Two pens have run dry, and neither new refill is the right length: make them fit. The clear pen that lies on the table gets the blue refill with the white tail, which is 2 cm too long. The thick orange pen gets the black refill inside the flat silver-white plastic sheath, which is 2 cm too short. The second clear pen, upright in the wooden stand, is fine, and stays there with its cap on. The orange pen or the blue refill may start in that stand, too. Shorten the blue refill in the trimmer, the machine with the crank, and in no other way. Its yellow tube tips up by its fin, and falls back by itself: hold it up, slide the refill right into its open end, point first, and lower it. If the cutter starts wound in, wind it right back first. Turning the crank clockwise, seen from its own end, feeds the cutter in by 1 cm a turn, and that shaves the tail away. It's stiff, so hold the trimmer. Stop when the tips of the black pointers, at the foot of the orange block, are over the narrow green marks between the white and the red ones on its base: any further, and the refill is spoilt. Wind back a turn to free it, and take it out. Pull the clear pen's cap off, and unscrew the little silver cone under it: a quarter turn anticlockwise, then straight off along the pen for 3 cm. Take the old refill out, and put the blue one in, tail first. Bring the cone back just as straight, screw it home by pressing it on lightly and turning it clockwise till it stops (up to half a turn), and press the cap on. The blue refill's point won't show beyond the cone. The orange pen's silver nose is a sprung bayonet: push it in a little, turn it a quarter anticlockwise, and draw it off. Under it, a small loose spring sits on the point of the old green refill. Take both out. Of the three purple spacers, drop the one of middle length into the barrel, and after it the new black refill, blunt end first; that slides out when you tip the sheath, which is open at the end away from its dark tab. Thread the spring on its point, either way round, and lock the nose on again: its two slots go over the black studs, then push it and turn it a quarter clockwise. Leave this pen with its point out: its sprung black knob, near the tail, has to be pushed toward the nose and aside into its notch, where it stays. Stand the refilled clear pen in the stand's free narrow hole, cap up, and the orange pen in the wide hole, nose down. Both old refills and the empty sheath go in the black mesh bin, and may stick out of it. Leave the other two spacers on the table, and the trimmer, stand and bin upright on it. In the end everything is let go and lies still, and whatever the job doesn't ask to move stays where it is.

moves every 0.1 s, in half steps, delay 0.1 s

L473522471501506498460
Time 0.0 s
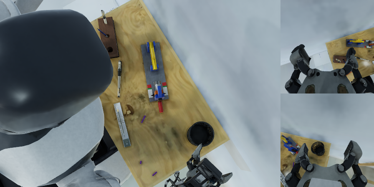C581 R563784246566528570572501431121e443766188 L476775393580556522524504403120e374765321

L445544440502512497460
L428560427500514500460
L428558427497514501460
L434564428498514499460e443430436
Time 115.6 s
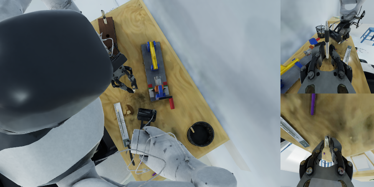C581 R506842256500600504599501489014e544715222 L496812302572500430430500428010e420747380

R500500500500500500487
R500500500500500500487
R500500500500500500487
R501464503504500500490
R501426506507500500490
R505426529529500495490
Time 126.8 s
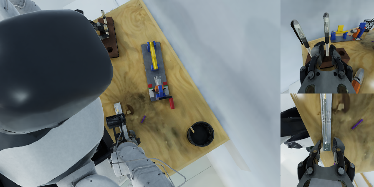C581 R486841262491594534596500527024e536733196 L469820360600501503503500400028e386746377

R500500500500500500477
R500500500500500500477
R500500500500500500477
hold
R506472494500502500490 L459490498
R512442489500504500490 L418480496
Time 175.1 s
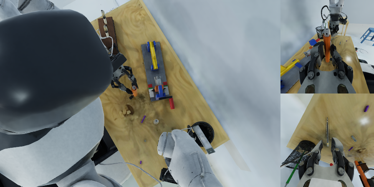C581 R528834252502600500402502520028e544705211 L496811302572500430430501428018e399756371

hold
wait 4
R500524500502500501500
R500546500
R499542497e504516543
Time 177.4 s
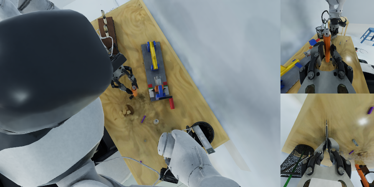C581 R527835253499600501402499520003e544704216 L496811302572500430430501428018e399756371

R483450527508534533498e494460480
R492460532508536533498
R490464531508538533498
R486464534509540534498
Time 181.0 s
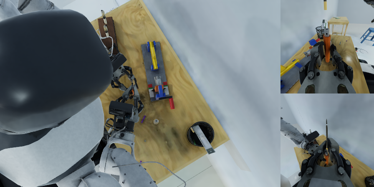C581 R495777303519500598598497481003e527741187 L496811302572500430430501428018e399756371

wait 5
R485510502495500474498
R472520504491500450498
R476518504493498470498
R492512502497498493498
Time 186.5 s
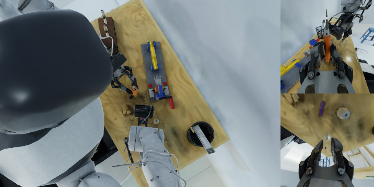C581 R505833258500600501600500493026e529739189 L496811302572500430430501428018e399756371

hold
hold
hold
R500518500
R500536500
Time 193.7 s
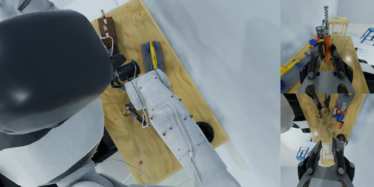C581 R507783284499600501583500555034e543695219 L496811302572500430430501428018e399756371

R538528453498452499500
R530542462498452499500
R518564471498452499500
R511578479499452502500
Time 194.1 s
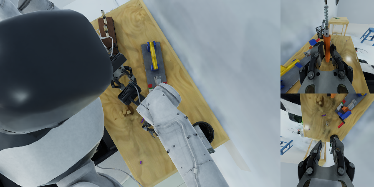C581 R514791277501600501557499582034e543696211 L496811302572500430430501428018e399756371

R503596488496450502500
R500606496497452501500
R494608499497454501500
R494606499497456501500
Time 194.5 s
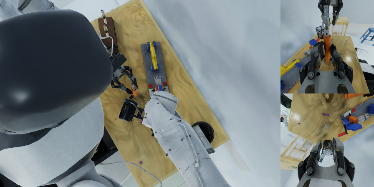C581 R515811276501600501523499597034e544706214 L496811302572500430430501428018e399756371

R494588499497462501500
R495572497497470501500
R498548499499482502500
R497530498499490502500
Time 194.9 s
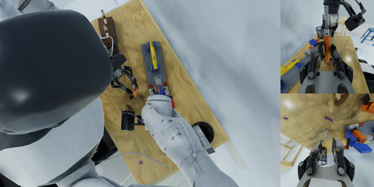C581 R515826276500600500500500600034e544714220 L496811302572500430430501428018e399756371

R500514500e501490522
R500506500e500486519
R506500501
hold
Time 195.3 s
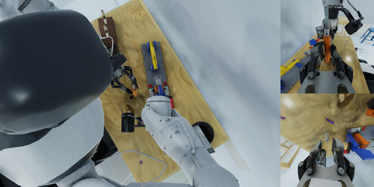C581 R514827276500600500498500600034e544715222 L496811302572500430430501428018e399756371

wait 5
R503526499
R503550499
R500554496
R499544497
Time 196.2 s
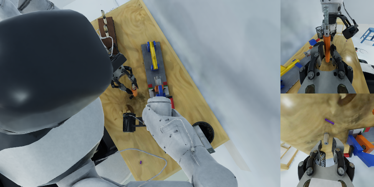C581 R515835277500600500498500600034e543717224 L496811302572500430430501428018e399756371

R501530498e498508522
R499520497e499500521
R502508497
hold
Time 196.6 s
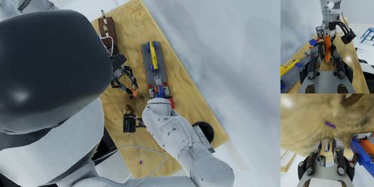C581 R515839276500600500498500600034e543719227 L496811302572500430430501428018e399756371

hold
hold
R500500500500498500467
R500500500500498500467
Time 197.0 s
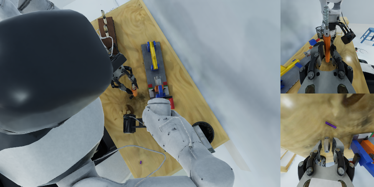C581 R515839276500600500498500600021e543719227 L496811302572500430430501428018e399756371

R500500500500500500480
R500500500498500499481
R500500500498500499481
R499462502
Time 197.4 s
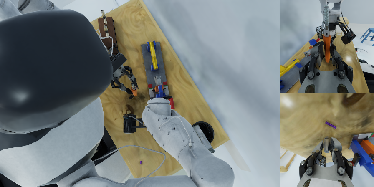C581 R515839276501600500497500600021e543717227 L496811302572500430430501428018e399756371

R496426502
R491398518
R484388525
R481384531
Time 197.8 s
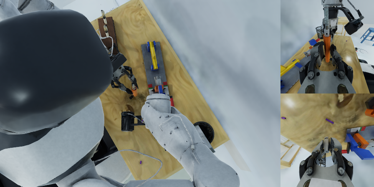C581 R513821278500600498498502600021e544708225 L496811302572500430430501428018e399756371

R482384529
R481384531e486404515
R481384531502498497490e478398520
R479388538501498494490
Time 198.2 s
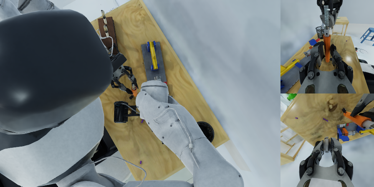C581 R508798283500600499499501600021e541692228 L496811302572500430430501428018e399756371

R472394546503496495490
R455418564
R443442577
R450476570e458468582
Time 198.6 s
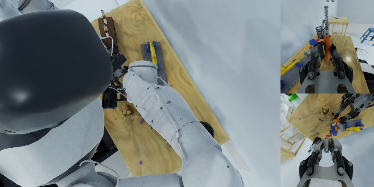C581 R499781295501600499498501600021e535678236 L496811302572500430430501428018e399756371

R461498556e466486570
R480516528
R494524510
R498532499
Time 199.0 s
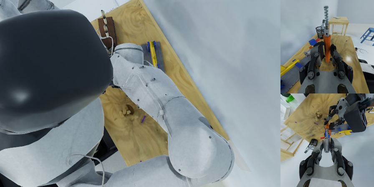C581 R494783302502600500497500600021e531677247 L496811302572500430430501428018e399756371

R499536497
R499538497
R498538496
R497528498
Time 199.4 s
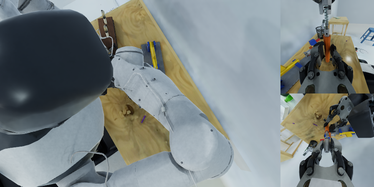C581 R495790302502600500497500600021e532681249 L496811302572500430430501428018e399756371

R498520499
R500510500
R498504499
hold
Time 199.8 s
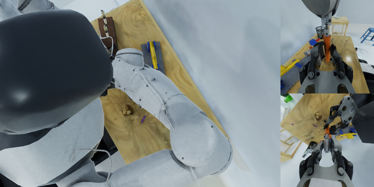C581 R494792302502600500497500600021e532683251 L496811302572500430430501428018e399756371

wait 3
R497506501
R497510501497502501490
R500516500
R503520499
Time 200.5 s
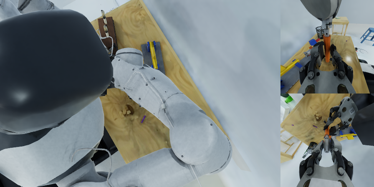C581 R494794302502600499498501600021e532685252 L496811302572500430430501428018e399756371

R501520498
R498518499
R498516499
R498516499
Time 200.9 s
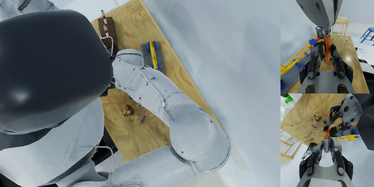C581 R494798302502600499498501600021e532687253 L496811302572500430430501428018e399756371

R498510499
hold
hold
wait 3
R498502499502544501490
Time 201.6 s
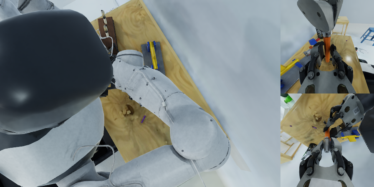C581 R494799302502600499498501600020e532688253 L496811302572500430430501428018e399756371

R498502499502590501490
R499500497500602500490 L501496498
R498500499500602500490 L501496498
R498500499502602501490e524550480 L501496498
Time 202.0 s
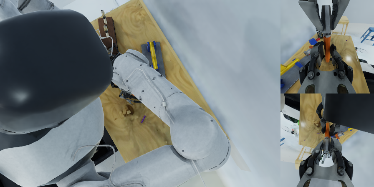C581 R494799302502600499566500575020e534691252 L496811302572500430430501428018e399756371

R498500499502604501490e529562473 L501496498
R497502498501604503490 L498498496
R496502500501602503490 L498498496
R496496500502558504490
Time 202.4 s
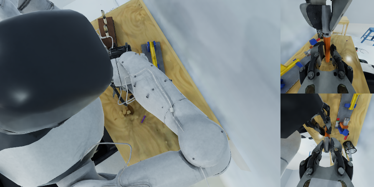C581 R494798302502600499600498506020e537699248 L496811302572500430430501428018e399756371

R497490501502512504490e507512485
R497492501
R498496503 L499504502
R498498503 L499506502
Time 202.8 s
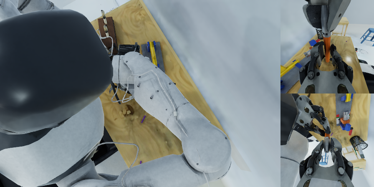C581 R494798302500600500600500500020e539702246 L496810302572499430430501428018e399756371

R498498503 L499506502
R498498503 L499506502
R498498503 L499506502
R498498503 L499506502
L500506500
L500504500
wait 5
R499498502500500500514
R499498502500500500513
R500498500500500500510
R503502495
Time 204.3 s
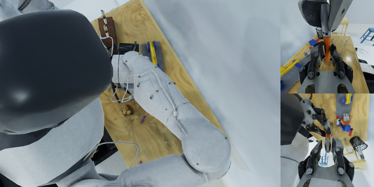C581 R494797303500600501600500500032e538702247 L496811302572500430430501428018e399756371

R503502495
R503502495
R503502495
R503504495
R503506495
R502504497498454499500
R501502498498410499500
R507500497498400496500
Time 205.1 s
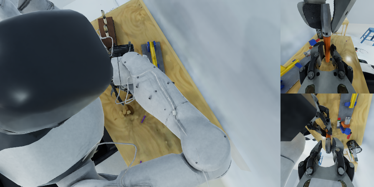C581 R493798303499600501594501534032e538700247 L496811302572500430430501428018e399756371

R508500495498400496500e495488504
R508500495498398496500e500498500
R501502498498400499500
R501502498498400499500
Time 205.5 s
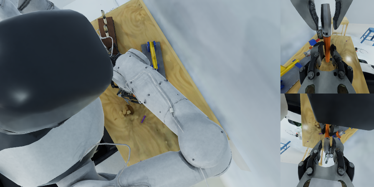C581 R494798303500600500542500591032e537696249 L496811302572500430430501428018e399756371

R504500498499400497500
R504500498499444497500
R502502497500490500500e503510495
Re503510495
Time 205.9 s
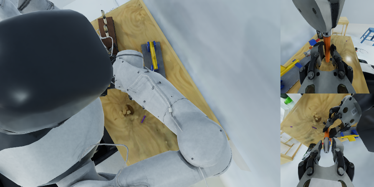C581 R494798303501600500499500600032e536696249 L496811302572500430430501428018e399756371

hold
hold
hold
hold
R501500498497498498469
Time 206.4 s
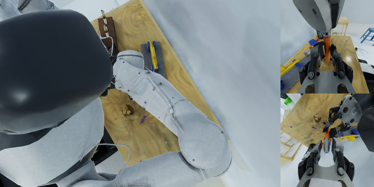C581 R494798302501600500500500600032e537696249 L496811302572500430430501428018e399756371

R499498497496496495469
R499498502498498496481
R499500502498500499481
R499500502500500500481
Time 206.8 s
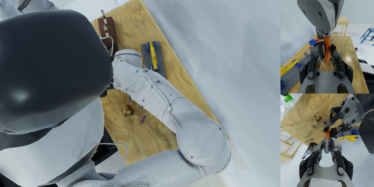C581 R494798302503600498498502600020e536696250 L496811302572500430430501428018e399756371

hold
hold
L500502500502500501517
L500502500502500501517
L499500502500500500514
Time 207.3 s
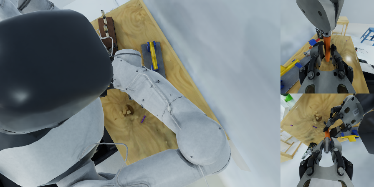C581 R494798302503600498498502600020e536696250 L496811302572500430430501428031e399756371

hold
hold
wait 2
R500500500500546500490 L489506510
R500500500503592499490 L478512520
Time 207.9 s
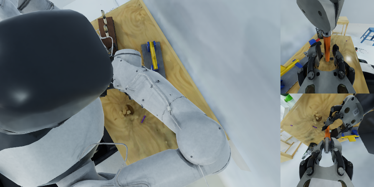C581 R493798302502600498513501599020e536696250 L495810303572499430430501428034e397756371

R506500499501604498490 L477514519501488503500
R504500498500604500490 L480510513501478503500
R515486491503574514490e528528444 L483500501497476501500
R528470482506546528490e541522400 L488498500497476501500
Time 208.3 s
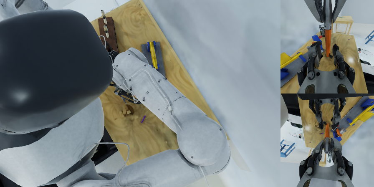C581 R495796302499600499573501569020e538698245 L492813306580500440440501420034e393755371

R537466478509542531490 L492498497497484501500
R536466480510540530490 L494498499499490502500
R534468479508538529490
R532468482509538527490
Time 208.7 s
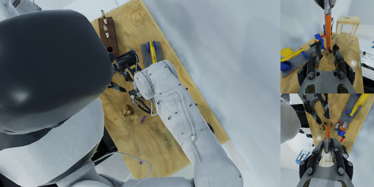C581 R502789298478597509588516545020e543701225 L490812306585500448448500415034e390755369

R527472486507532523490
R522478488506524518490
R516486493504516512490 L509500494
R509492494502510508490 L516500489
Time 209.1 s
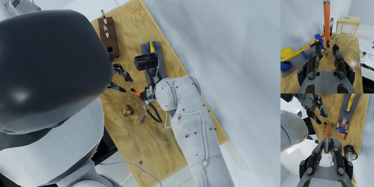C581 R506785296468593518592525530020e544702212 L491812306585501448448500415034e390756369

R502496497 L521498489
L521500492
L515500495
L507500500
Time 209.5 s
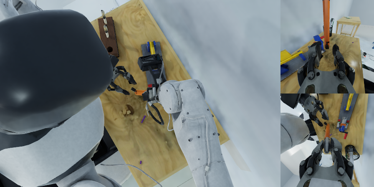C581 R507784295468593519592527528020e543702210 L494812304585500448448499415034e391757368

hold
hold
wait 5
L500500500500500500466
L500500500500500500466
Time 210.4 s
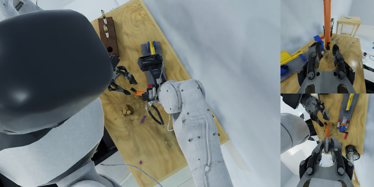C581 R507784295467592519592527528020e543702210 L494812304585500448448500415021e392757368

L500500500500500500480
L500500500501500498491
L500500500501500498491
L500500500500500500491
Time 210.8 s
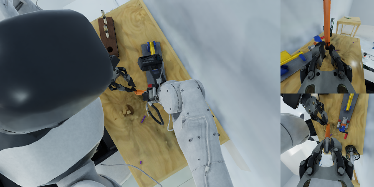C581 R507784295467592519592527528020e543703210 L494812304585500448448500415010e392757368

R499508502 L501500498
R496516502 L500500496
R496512502 L500500496
R496510502
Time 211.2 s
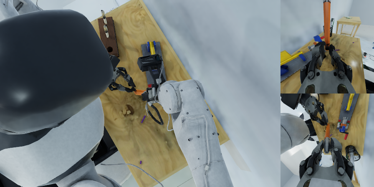C581 R506786296467592519592527528020e543703210 L494812304585500448448500415010e392757367

R496512502
R496514502
R497508501485540509490 L500498496
R497504501471582517490
